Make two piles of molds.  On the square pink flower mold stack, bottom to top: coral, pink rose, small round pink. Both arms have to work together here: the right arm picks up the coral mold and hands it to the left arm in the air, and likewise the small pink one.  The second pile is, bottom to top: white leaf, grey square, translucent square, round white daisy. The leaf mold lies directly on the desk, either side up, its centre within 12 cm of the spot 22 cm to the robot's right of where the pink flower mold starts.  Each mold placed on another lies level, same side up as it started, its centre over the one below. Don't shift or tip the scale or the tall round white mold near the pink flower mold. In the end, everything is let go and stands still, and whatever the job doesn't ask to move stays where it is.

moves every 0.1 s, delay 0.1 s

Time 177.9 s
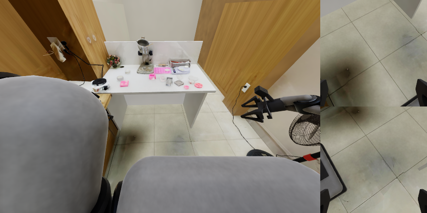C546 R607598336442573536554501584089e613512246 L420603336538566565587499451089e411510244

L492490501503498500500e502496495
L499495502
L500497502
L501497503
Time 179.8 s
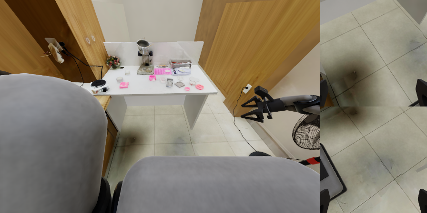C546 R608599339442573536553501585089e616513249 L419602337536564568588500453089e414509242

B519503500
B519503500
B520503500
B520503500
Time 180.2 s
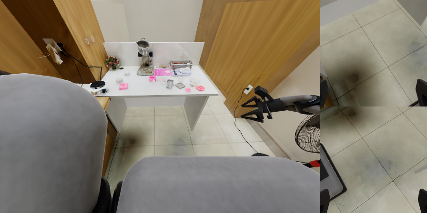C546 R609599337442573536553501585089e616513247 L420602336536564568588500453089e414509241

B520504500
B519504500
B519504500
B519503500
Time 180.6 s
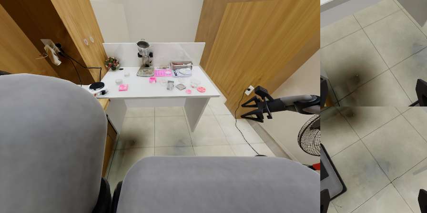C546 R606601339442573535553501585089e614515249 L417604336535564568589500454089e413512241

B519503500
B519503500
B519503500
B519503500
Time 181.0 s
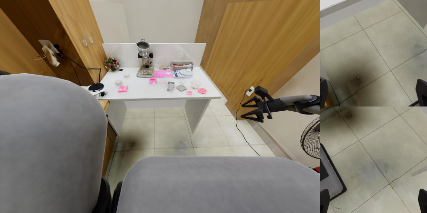C545 R612597338442573536553501585089e619511248 L423600336536564568588500453089e418507241

B519503500
B519503500
B519503500
B519503500
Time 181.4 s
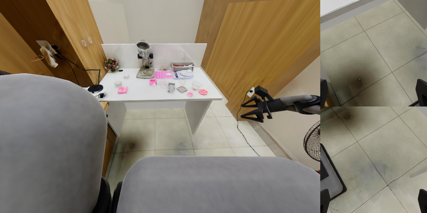C546 R611598340443573537554501584089e617512250 L422601341537564567588500452089e416508246

B519503500
B519503500
B520503500
B520504500
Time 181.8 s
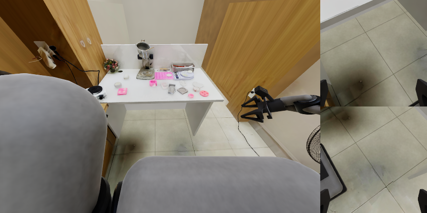C546 R608597337442573536553501585089e615511247 L419599335536564568588500453089e414507240

B520504500
B519504500
B519503500
B519503500
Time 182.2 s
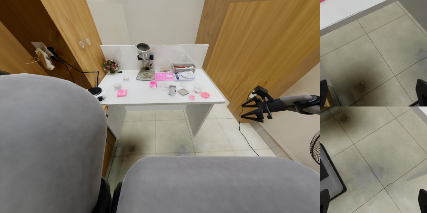C546 R609602336442573536554501584089e615516246 L419605335536564568588500453089e414513240

B519503500
B519503500
B519503500
B519503500
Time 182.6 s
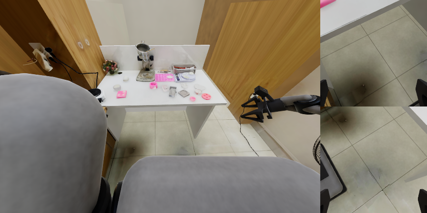C546 R610598335442573536553501585089e617512245 L421601334536564568588500453089e416508239

B519503500
B519503500
B519503499
B519503500
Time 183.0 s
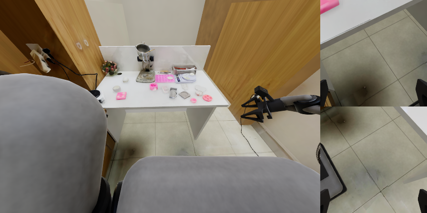C546 R613597339442573535552501585089e621511250 L424599336535564568589500454089e420507241

B520503500
B520504500
B520504500
B519504500
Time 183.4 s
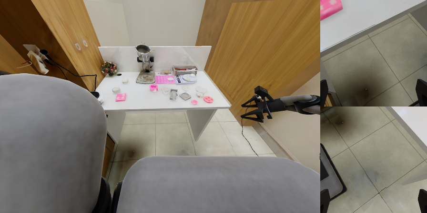C546 R607596340442573536553501585089e614510251 L418599339536564568588500453089e413506244

B519503500
B519503500
B519503500
B519503500
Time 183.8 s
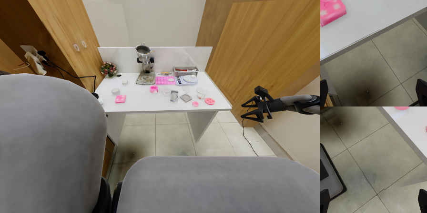C546 R610597336442573536554501584089e616511247 L420600337536564567588500452089e414507242

B519503500
B519503500
B519503500
B519503500
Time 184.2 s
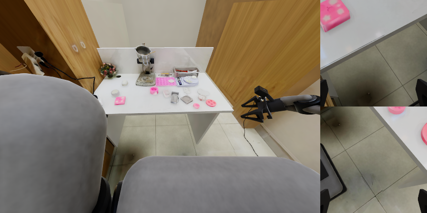C545 R610596341442573535552501585089e618510252 L421598338535564568589500454089e417506243

B519503500
B519503500
B520503500
B520503500
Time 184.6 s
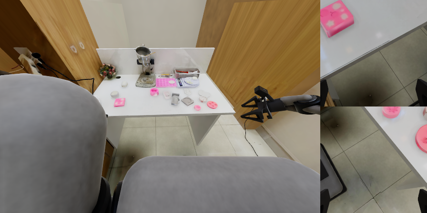C546 R610598340442573535552501585089e618512251 L421601337535564568589500454089e417508242

B520504500
B519504500
B519504500
B519503500
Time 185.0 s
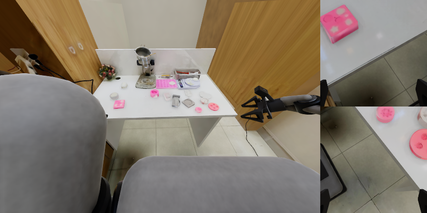C546 R610599337442573536553501585089e617513247 L421601336536564568588500453089e416509241

B519503500
B519503500
B519503500
B519503500
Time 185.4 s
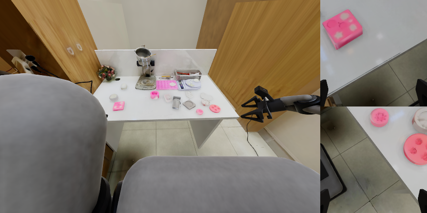C547 R609599335442573536553501585089e616513245 L420602333536564568588500453089e415509238

B519503500
B519503500
B519503500
B520503500
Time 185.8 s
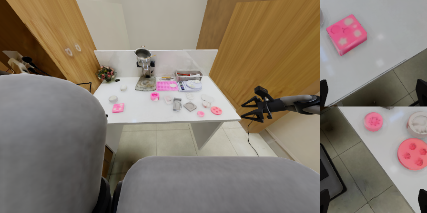C546 R609598338442573536553501585089e616513248 L420601337536564568588500453089e415509242

B520503500
B520503500
B519504500
B519504500
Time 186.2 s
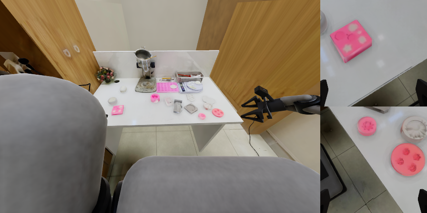C546 R610602337442573536553501585089e617516247 L421605335536564568588500453089e416512240

B519504500
B519503500
B519503500
B519503500
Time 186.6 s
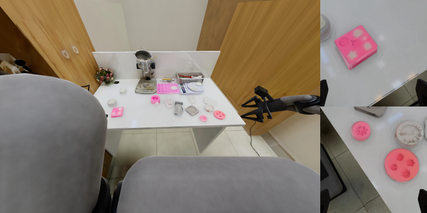C545 R611596337443573537554501584089e617510247 L422599338537564567588500452089e416506243

B519503500
B519503500
B519503500
B519503500
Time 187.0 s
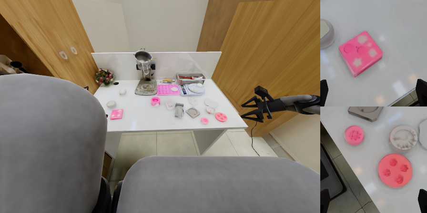C546 R610597336442573536554501584089e616511246 L421600336536564567588500452089e415508241

B519503500
B519503500
B519503500
B519503500
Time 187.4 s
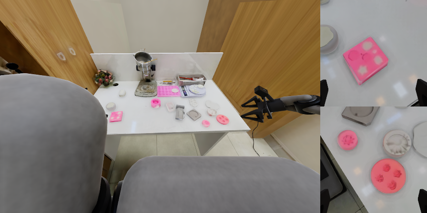C546 R610597338442573536553501585089e617511248 L421600337536564568588500453089e416507242

B515503500
B510502500
B505502500
hold
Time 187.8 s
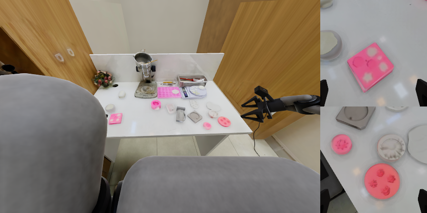C546 R607597336442573536554501584089e614511246 L418600337536564567588500452089e412507242

hold
hold
R501513502
R502526504
R503534506
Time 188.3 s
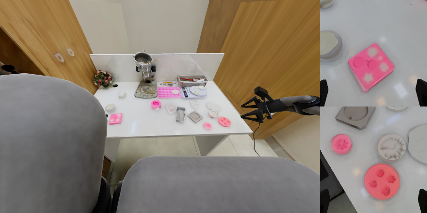C545 R612600337443573537554501584089e618512249 L422599337536564568588500453089e416506242

R499535507
R499530508
R500526506
R500521505
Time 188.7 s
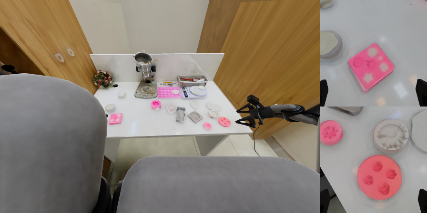C545 R612612338442573536554502584089e619519254 L422599337536564568588500453089e416506242

R500511505
R500509505
R501509505
R500511504
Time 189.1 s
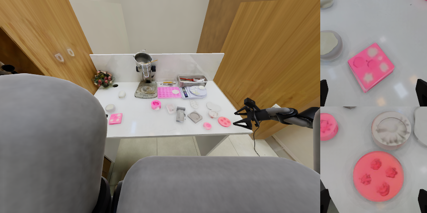C545 R613617339442573536554501584089e620523257 L422599337536564568588500453089e416506242

R499510503
R500508505
R501507505
R500508504
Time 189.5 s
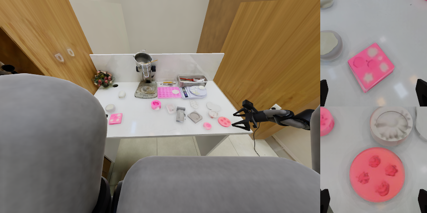C545 R613620339442573536554502584089e620525258 L422599337536564568588500453089e416506242

R499506504
R499503503
R500501503
R501500503
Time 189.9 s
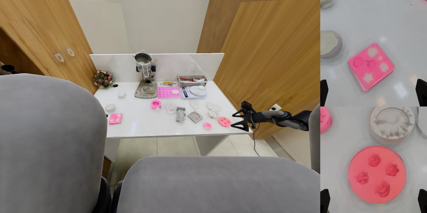C545 R613621340442573535554502584089e620526259 L422599337536564568588500453089e416506242

R501500503
R500500503
R499500503
hold
hold
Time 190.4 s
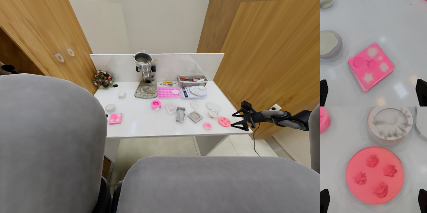C545 R613622340442573536554501584089e620527259 L422599337536564568588500453089e416506242

hold
hold
R497508502
R494513504
R493512503
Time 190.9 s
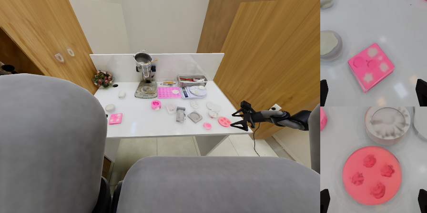C545 R612624341443573537554500584089e620528260 L422599337536564568588500453089e416506242

R493511502
R498509503
R497509502
R497506500
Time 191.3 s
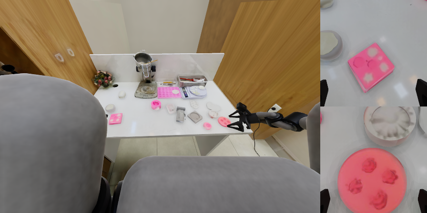C545 R611628342442573536554501584089e620531262 L422599337536564568588500453089e416506242

R497505501
R498506502
R497507502
R496508501
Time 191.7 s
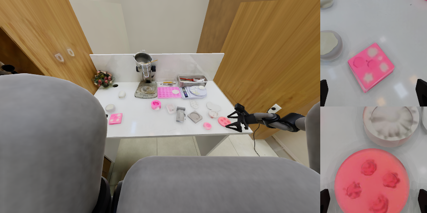C545 R610630343442573536554501584089e620533263 L422599337536564568588500453089e416506242

R498505500
R500502500
hold
hold
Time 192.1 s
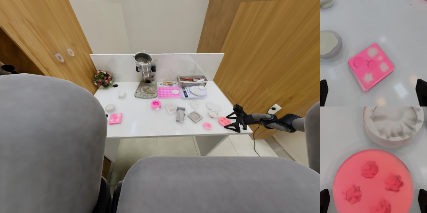C545 R609631343442573536554501584089e619534263 L422599337536564568588500453089e416506242

hold
hold
R499501499500501500460
R499500500500501500460
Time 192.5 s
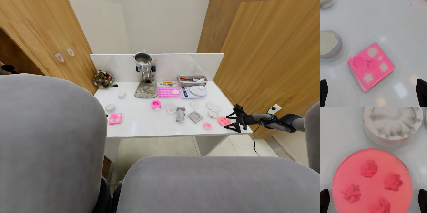C545 R609631343443573537554500584077e619534263 L422599337536564568588500453089e416506242

R500500499500500500460
R499500499500500500460
R499501499499500500460
R499490499 L510501501500504500500
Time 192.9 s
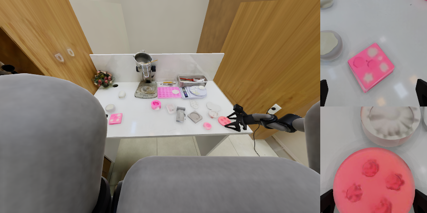C545 R610631343443573537554500584076e620533263 L422599337536564568588500453089e416507242

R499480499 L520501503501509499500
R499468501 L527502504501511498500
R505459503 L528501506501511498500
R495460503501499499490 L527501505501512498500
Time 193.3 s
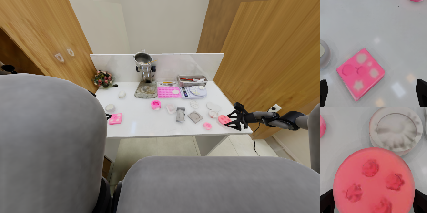C545 R608622343442573536554501584068e620528261 L429599338545563563582499443089e415508244

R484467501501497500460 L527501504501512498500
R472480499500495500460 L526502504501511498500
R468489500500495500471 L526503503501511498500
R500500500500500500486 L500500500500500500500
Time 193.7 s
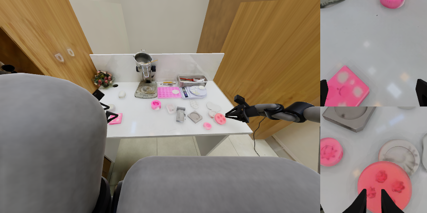C545 R598613343440573533549501587000e619522258 L439599340556561557572499431089e415510246

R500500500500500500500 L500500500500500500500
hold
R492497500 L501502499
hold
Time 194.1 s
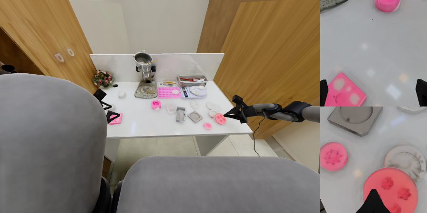C545 R598614343440573533549501587000e619521257 L439599340555561557572499431089e415510246

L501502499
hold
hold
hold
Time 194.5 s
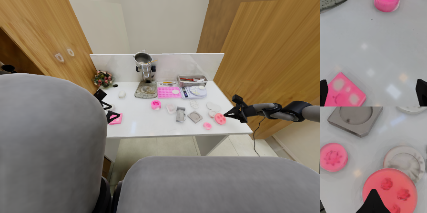C545 R598613343440573533550501587000e619521257 L440599340556561557572499431089e414510247

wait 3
R503503499503506502518
R505506499505512505518
R506507497506515507533
R510509495506516507520
R510508496506516507529
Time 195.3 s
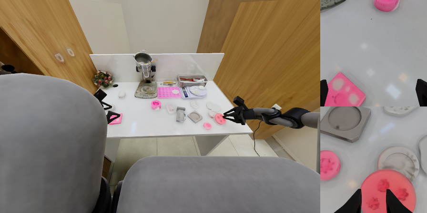C545 R599615344442565549564498577034e620523256 L440599340556561557572499431089e414510247

R508509496506515507520
R507508496506514506529
R507507496505513505520
R507505497504510504511
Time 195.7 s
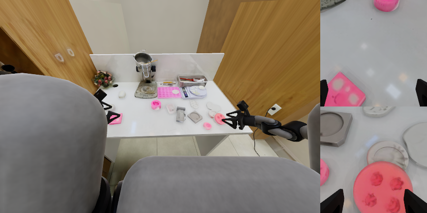C545 R601618343448556565577499564070e620525256 L440599340556561557572499431089e414510247

R507504498504510504520
R508505497504512505519
R507507496504511505511
R503505496502506503500
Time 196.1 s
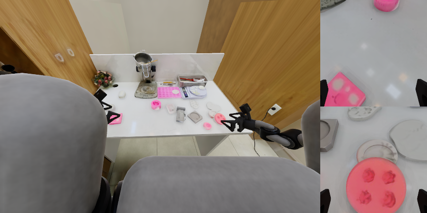C545 R604620342454549574585500553088e620527255 L440599340556561557572499431089e414510247

R503502498
R503499501
R503499501
R502499500
R502500500
hold
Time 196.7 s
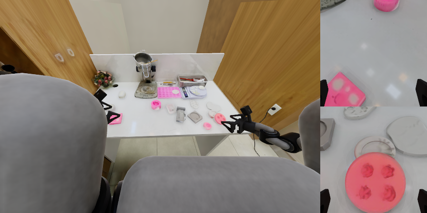C545 R604620342455548575586500551088e620528255 L440599340556561557572499431089e414510247

hold
hold
hold
R499506504500499500500
R497511507
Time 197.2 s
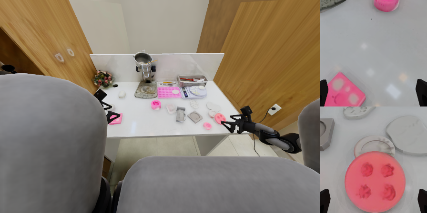C545 R604621342455548575586500551088e620529256 L440599340556561557572499431089e414510247

R495510506501498500500
R494509505
R497509505
R497508506
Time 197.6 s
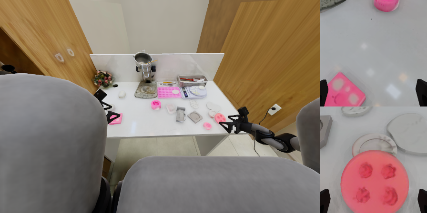C545 R603624344455547575586500551088e620532258 L440599340556561557572499431089e414510247

R497505503
R498505503
R498506504
R497507505
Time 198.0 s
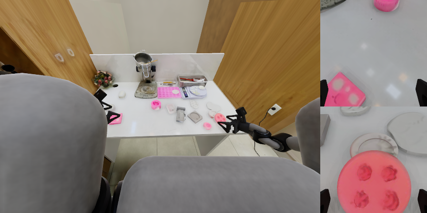C545 R602626346455547576586500551088e620535259 L440599340556561557572499431089e414510247

R496507503
R499505502
R500503501
hold
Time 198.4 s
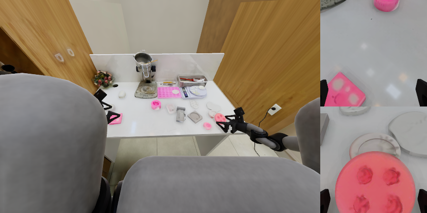C545 R601628347454546576586500552088e620536260 L440599340556561557572499431089e414510247

hold
hold
hold
hold
